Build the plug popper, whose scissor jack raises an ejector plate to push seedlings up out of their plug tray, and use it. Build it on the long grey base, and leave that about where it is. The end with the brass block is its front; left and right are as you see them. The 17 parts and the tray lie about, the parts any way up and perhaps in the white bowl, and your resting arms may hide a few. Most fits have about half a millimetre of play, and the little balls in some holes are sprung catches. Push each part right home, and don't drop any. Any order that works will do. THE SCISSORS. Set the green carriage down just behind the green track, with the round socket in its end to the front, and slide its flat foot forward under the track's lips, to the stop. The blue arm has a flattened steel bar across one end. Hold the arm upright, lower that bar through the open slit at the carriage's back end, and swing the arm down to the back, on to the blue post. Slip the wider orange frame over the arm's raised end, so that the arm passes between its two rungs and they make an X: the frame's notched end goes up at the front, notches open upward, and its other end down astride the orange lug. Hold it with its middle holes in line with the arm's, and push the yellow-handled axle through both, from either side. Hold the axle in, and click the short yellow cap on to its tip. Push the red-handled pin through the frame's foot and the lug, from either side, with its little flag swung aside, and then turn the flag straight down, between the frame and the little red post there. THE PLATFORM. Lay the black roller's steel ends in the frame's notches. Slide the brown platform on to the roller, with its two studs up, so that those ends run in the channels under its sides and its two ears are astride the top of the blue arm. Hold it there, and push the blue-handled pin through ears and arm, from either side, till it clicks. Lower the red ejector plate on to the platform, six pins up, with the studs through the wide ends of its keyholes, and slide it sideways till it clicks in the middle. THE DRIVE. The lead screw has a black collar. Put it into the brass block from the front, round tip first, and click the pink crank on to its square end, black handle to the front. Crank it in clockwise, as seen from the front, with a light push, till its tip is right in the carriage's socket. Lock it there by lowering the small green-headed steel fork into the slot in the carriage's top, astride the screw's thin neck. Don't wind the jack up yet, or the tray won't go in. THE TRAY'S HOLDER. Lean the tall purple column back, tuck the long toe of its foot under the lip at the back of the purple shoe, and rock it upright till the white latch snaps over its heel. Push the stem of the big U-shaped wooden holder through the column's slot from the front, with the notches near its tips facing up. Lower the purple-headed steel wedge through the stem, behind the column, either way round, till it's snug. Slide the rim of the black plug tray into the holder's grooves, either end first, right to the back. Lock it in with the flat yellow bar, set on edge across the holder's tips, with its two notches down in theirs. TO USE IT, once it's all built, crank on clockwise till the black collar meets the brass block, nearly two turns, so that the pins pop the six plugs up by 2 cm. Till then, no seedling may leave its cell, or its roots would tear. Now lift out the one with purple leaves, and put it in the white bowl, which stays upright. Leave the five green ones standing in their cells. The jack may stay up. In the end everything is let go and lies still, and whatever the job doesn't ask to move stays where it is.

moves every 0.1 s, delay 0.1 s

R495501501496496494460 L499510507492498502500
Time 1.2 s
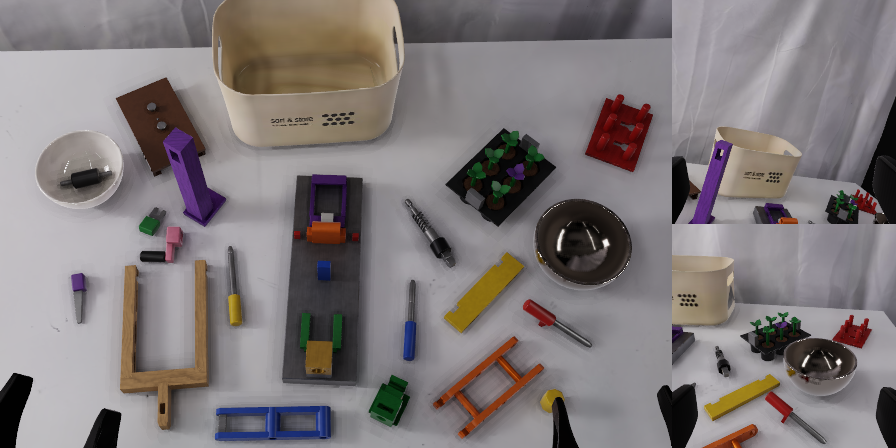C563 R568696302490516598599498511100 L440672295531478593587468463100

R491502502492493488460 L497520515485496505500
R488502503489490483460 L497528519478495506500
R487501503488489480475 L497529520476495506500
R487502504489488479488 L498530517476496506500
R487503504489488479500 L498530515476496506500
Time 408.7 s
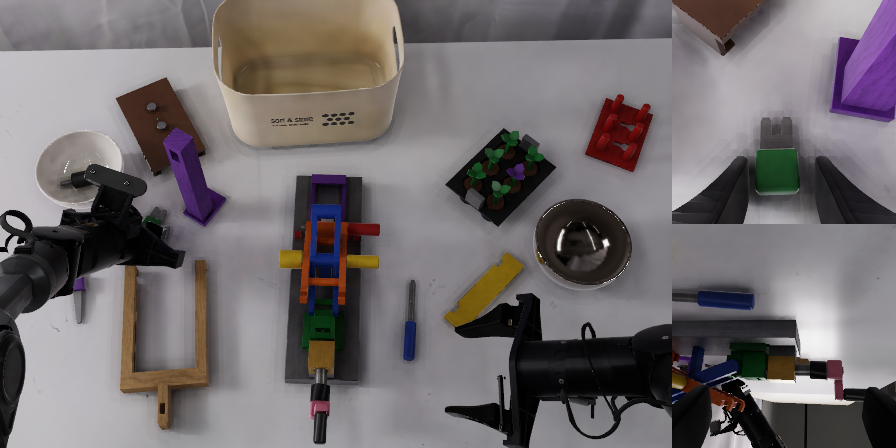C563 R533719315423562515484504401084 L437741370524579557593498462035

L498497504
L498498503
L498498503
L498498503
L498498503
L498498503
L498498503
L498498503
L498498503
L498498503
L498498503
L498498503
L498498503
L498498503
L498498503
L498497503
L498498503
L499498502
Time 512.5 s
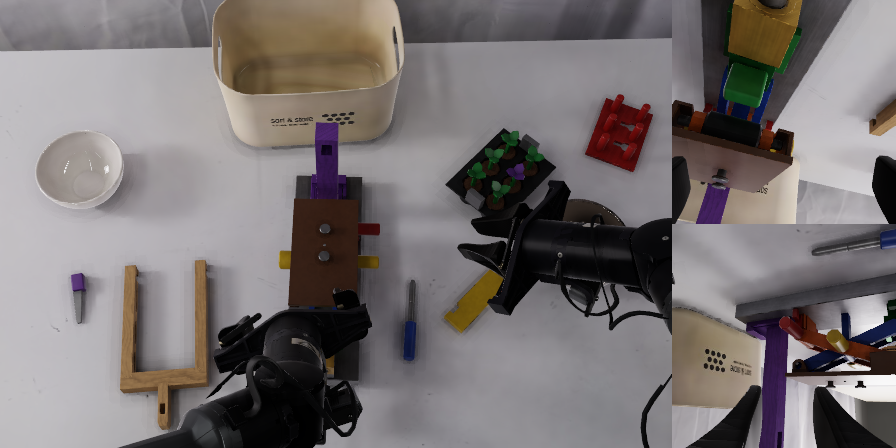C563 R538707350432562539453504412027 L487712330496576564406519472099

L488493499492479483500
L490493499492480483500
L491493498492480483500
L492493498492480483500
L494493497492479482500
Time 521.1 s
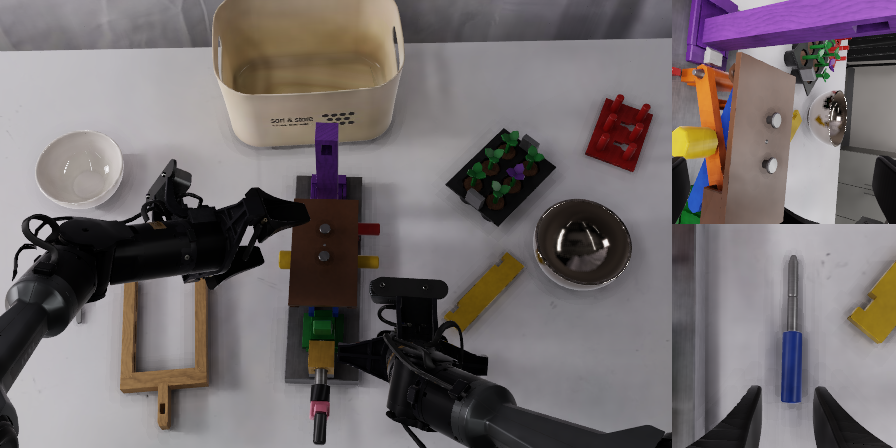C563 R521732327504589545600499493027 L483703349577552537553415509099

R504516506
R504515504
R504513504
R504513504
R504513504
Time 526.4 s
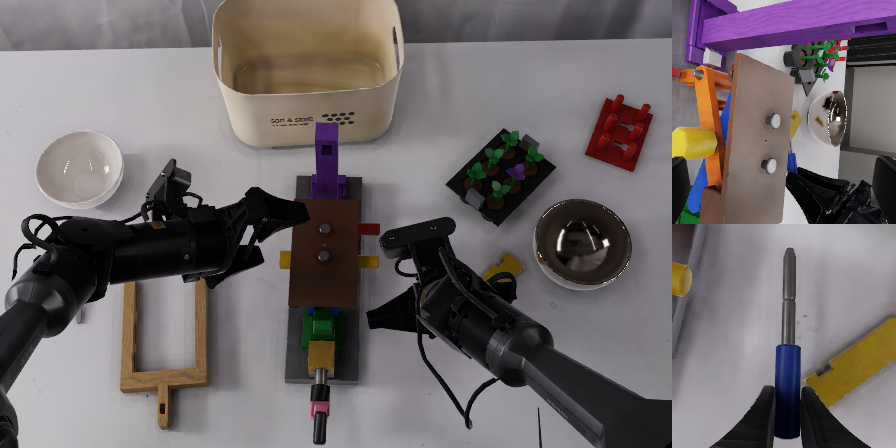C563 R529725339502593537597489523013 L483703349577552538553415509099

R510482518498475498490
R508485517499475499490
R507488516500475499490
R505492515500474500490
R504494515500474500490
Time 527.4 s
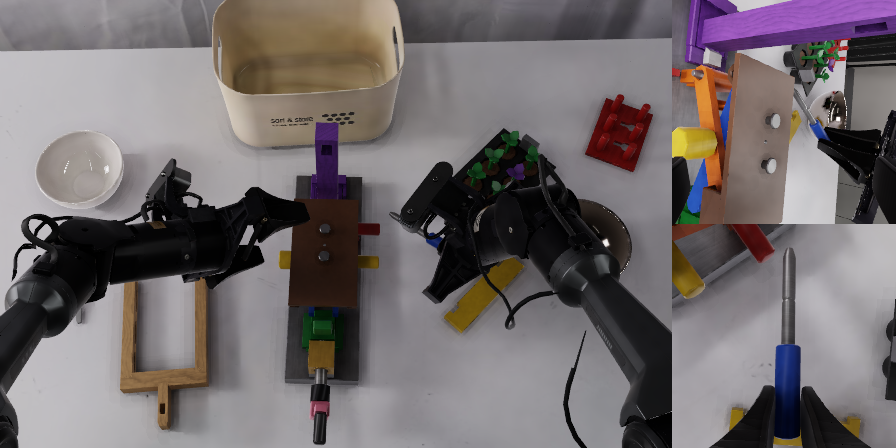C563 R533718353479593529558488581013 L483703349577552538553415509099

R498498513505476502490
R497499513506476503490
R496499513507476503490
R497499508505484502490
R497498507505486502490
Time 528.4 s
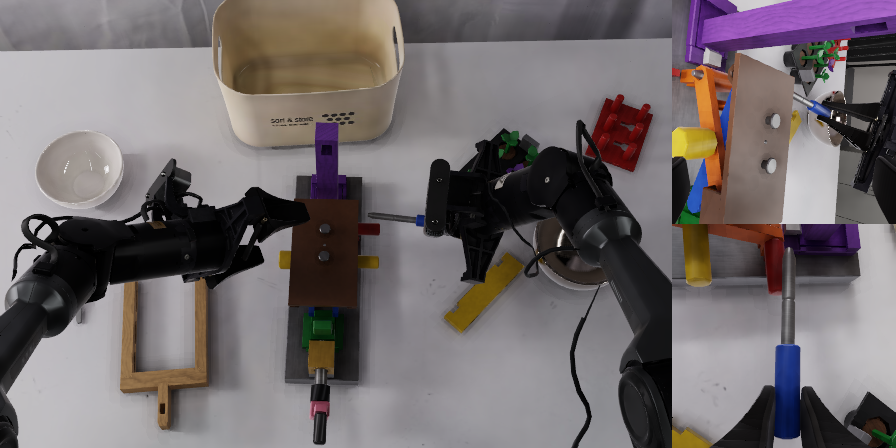C563 R531718361459587526511476597013 L483703349577552538553415509099

R497498505504490502490
R498498502502495501490
R499498500
R499498500
R499498500
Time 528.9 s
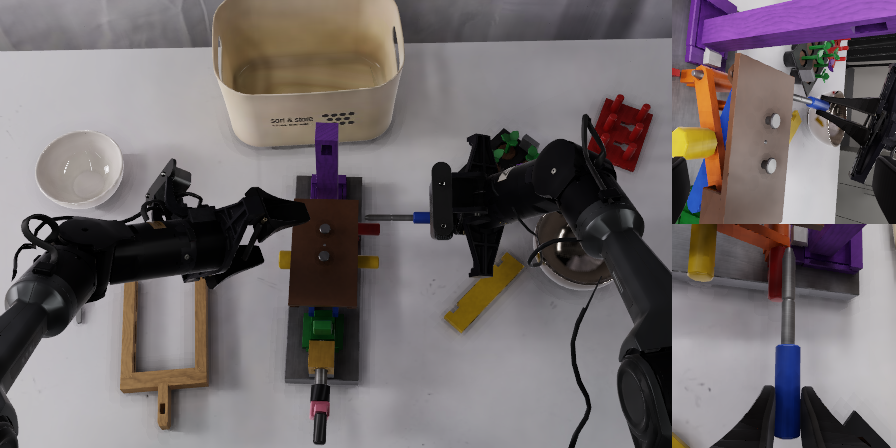C563 R530718363455586525500472596013 L483703349577552538553415509099

R499498499
R499498499
R500498499
R499498499
R499498499
R499498499
R499498499
R499498499
R495498501500501502490
R492499502
R490499503
R492500503
R491500503
R491500503500501501490
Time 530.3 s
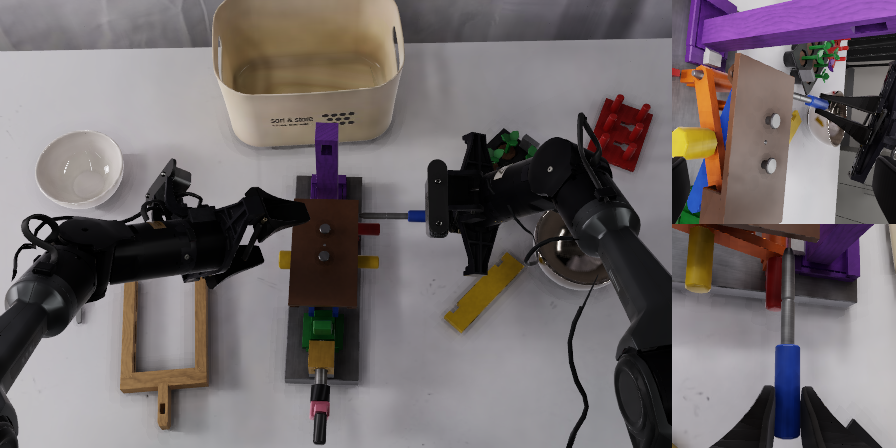C563 R528718363454585525501472596013 L483703349577552538553415509099

R490500503
R491501503
R493501503
R496500503
R498500502
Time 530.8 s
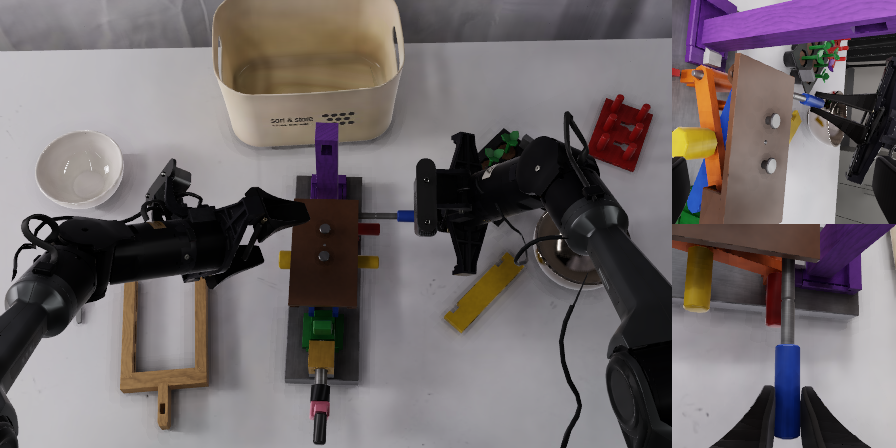C563 R525718364453585524501473596013 L483703349577552538553415509099

R498499502
R498500502
R498500502
R498500502
R499500502
R498500502
R499500502
R499500502
R499500502
R499500502
R499500502
R500500502
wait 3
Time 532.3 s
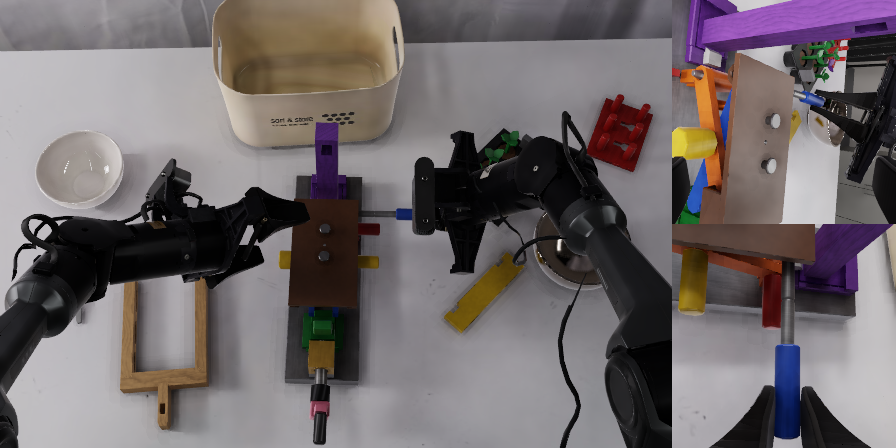C563 R525718364453585525501473596013 L483703349577552538553415509099

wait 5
R497500501500500501490
R494500501
R493500501
R492499502501500501490
R490498502502499502490
R491498502
R494499502
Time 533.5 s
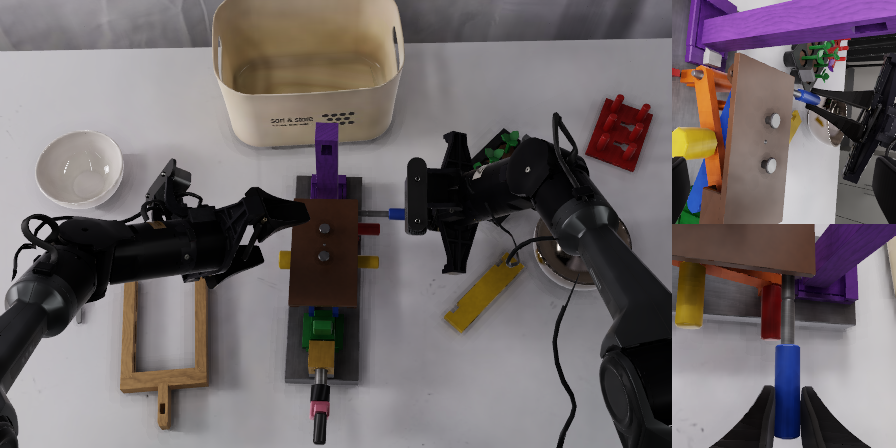C563 R522719364452584525502473596013 L483703349577552538553415509099

R497499501
R498499501
R498499501
R498499501
R498499501
R499499501
hold
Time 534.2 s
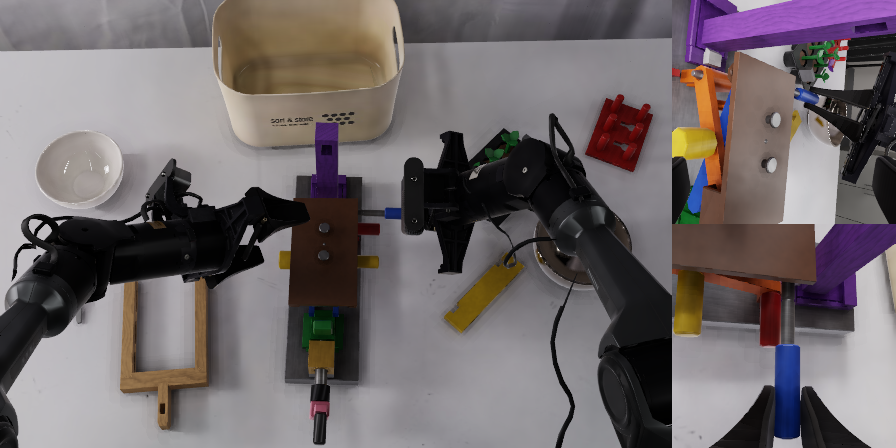C563 R521719365452584525502472596013 L483703349577552538553415509099

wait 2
R495499501
R492498501
R490499501
R493499501
R494499501
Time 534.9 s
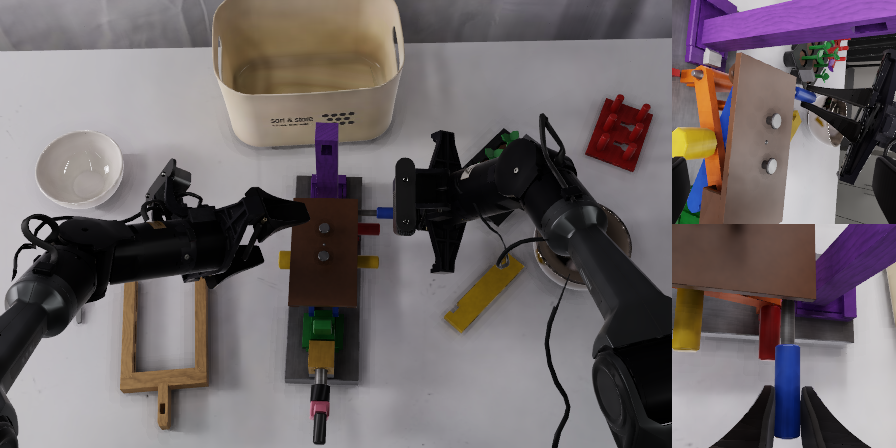C563 R519719365451583525501471596013 L483703349577552538553415509099

R494499500501500500490
R494499500
R494499501
R495499501
R497499500
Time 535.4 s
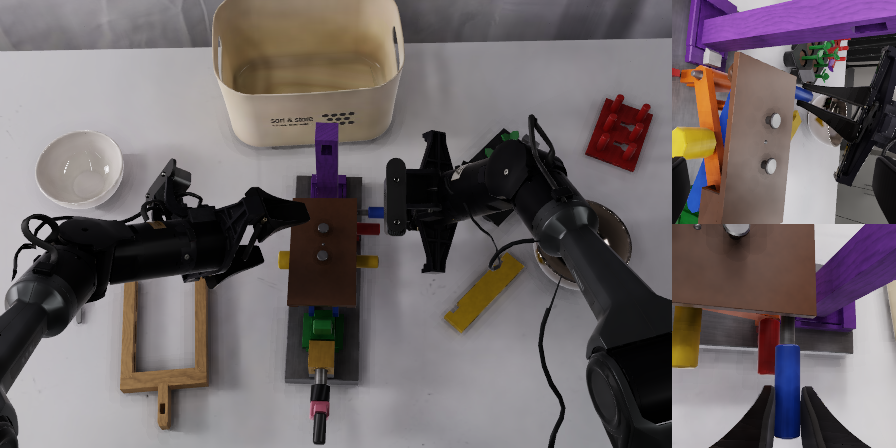C563 R516719365451583526501471596013 L483703349577552538553415509099

hold
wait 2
R497499500
R494499501
R492499501
R491499501
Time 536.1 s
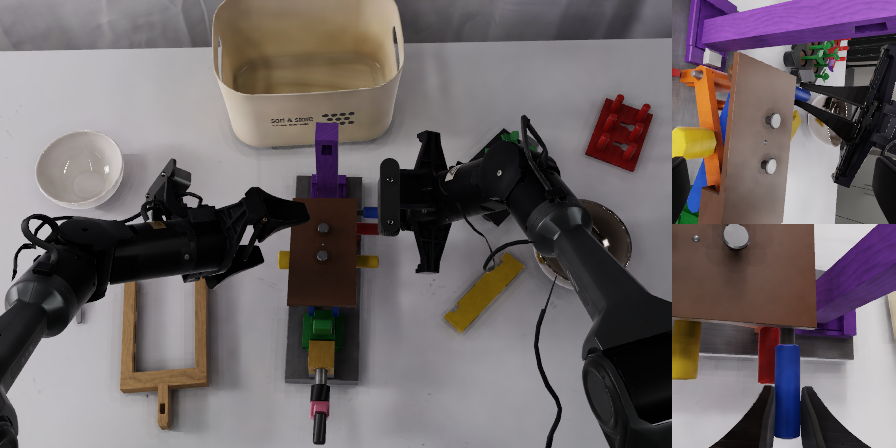C563 R514719365451583526501471596013 L483703349577552538553415509099

R491499501
R494499501
R497499500
hold
hold
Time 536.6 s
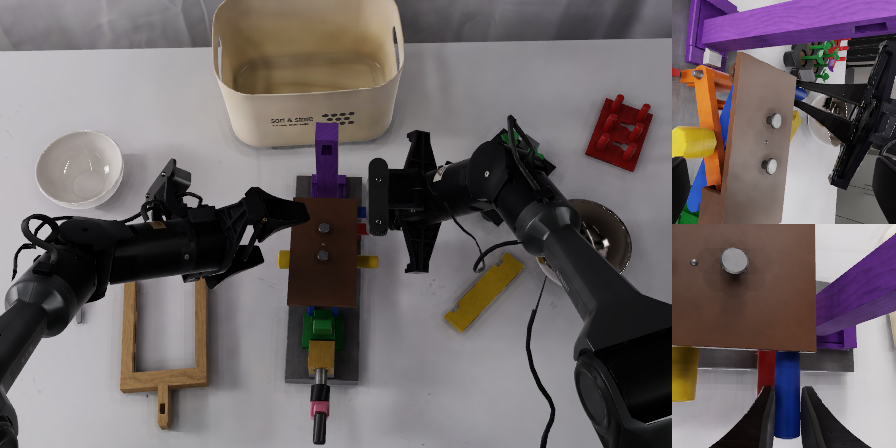C563 R512719365451583526501471596013 L483703349577552538553415509099

hold
R496499501
R493499501
R491499501501500501490
R491500501
R494500501
R496500500
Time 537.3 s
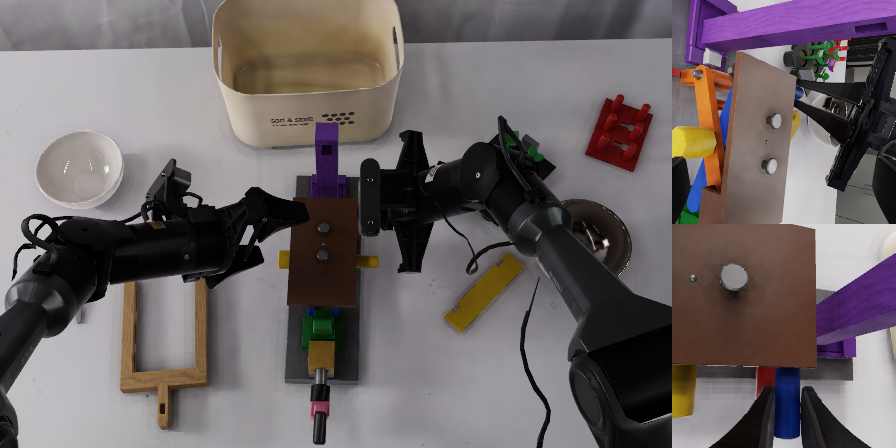C563 R510719365451583527501470595013 L483703349577552538553415509099

R496499500
R496499500
R496499500
R496499500
R496499500
R498499500
R501499500500501500490
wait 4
R500499500500501500514
R500499500500500500510
R500499500500500500507
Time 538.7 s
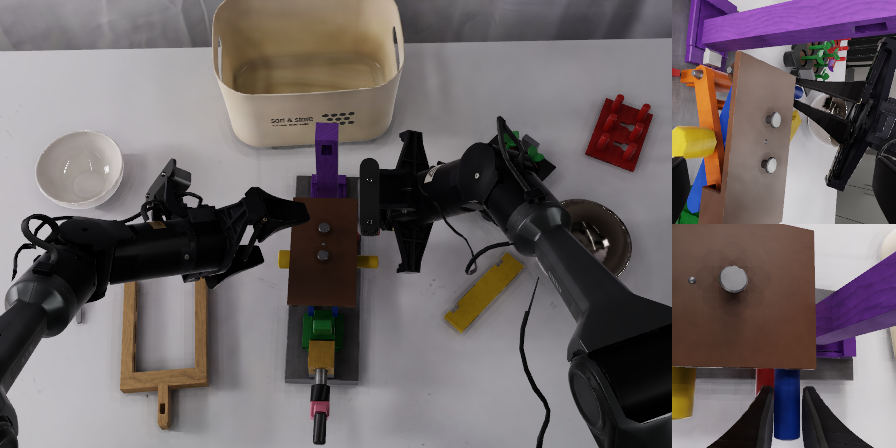C563 R509719365451583527502470595019 L483703349577552538553415509099

R503500499
R505500500
R506500500
R506500500
R506500500
R506500500
R506500500
R506500500
R506500500
R505500499
R503500498
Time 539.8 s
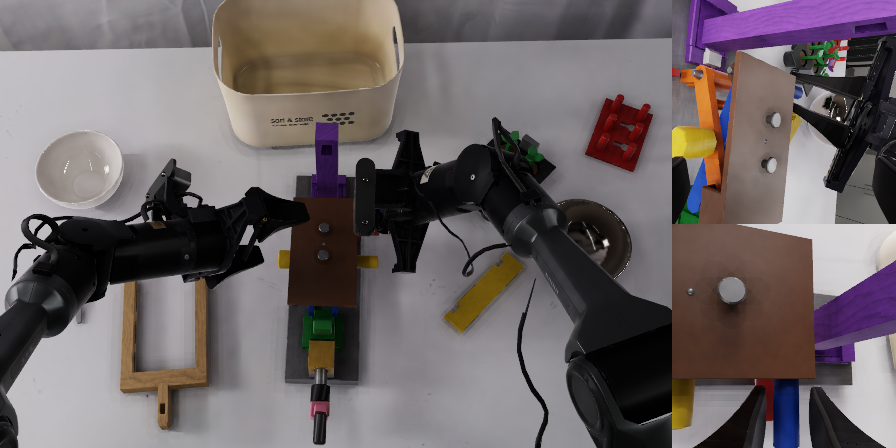C563 R509718365451583528502470595023 L483703349577552538553415509099

R501500498
R500501497
R500501497
R500501497
R500501497
R500500497
R500501498
hold
R509484496499502500540
R519468494499504500540
R529469500498511499526
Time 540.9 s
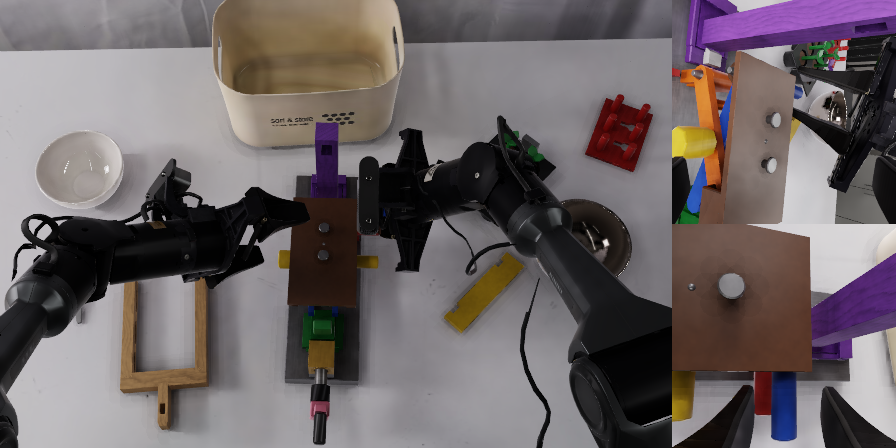C563 R510716365451583528503470595046 L483703349577552538553415509099

R535479508497518498507
R537491514497523498500
R537496515497525499500
R537496517498525499500
R538496518499526500500
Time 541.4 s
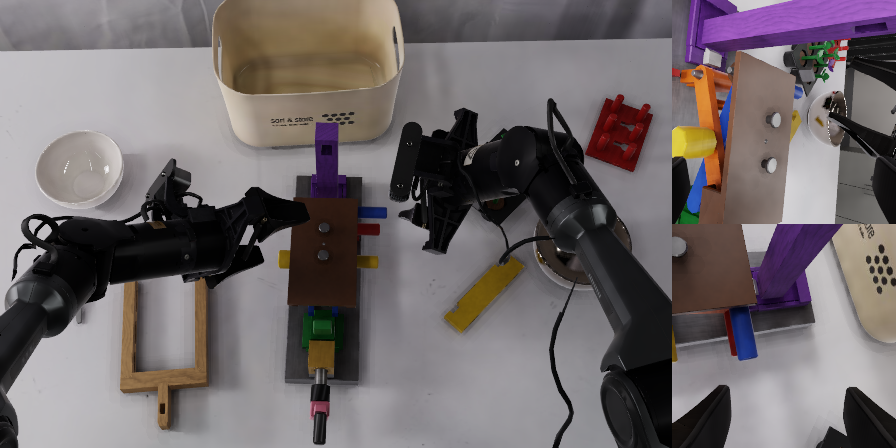C563 R523708368460584535526474593062 L483703349577552538553415509099

R538497518499526500500
R538496519500526501500
R538496519500526501500
R538496520501526501500
R538496521502526501500
